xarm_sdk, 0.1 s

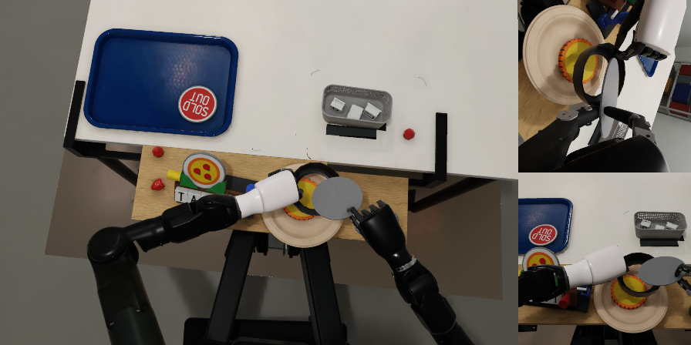R 391 -134 180, 52 54 -66, 51 43 75, 1, tips 0 109 179, 2 128 175, -8 100 123, -30 101 120, -51 110 120. L 440 0 102, 28 -35 -90, 21 -89 41, 1, tips 11 116 181, 11 137 181, 14 106 127, 37 110 123, 59 116 121. Camera 226 54 1233, 22 2 -98, 9 -100 0
right.set_servo_cartesian([391.0, -133.9, 180.1, 131.5, -2.9, 133.2])
right.set_gripper_position(13)
right.move_thumb(0.2, 109.2, 178.5)
right.move_index(2.1, 127.6, 175.1)
right.move_middle(-7.9, 100.3, 123.4)
right.move_ring(-29.8, 100.9, 120.1)
right.move_little(-51.3, 110.0, 120.0)
left.set_servo_cartesian([440.4, 0.1, 101.8, 155.6, -10.1, 17.6])
left.set_gripper_position(17)
left.move_thumb(11.4, 116.5, 180.7)
left.move_index(10.5, 136.5, 181.1)
left.move_middle(14.4, 105.7, 127.1)
left.move_ring(36.8, 110.2, 123.1)
left.move_little(58.9, 116.0, 120.7)

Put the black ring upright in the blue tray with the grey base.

right.set_servo_cartesian([393.9, -121.5, 175.7, 131.0, -2.4, 134.8])
right.set_gripper_position(0)
right.move_thumb(0.2, 108.5, 178.9)
right.move_index(2.0, 128.0, 175.2)
right.move_ring(-29.7, 100.9, 120.0)
left.set_servo_cartesian([442.3, -0.7, 106.7, 155.4, -11.0, 17.6])
left.set_gripper_position(0)
left.move_index(10.5, 136.4, 181.1)
left.move_ring(36.8, 110.2, 123.0)
